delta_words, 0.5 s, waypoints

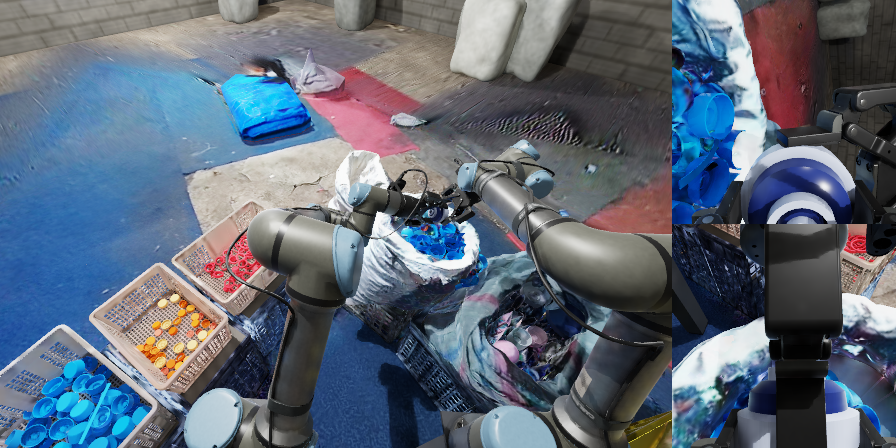R 360 713 687, -64 77 -8, -11 1 99, 71. L 357 706 687, 93 35 10, 34 -94 4, 72. Camera 1606, 1 74 67, 100 -1 0

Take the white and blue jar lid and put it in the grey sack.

R right 19 up 2 tipaway 0 close 40 L left 14 up 5 near 2 tipaway 0 open 16
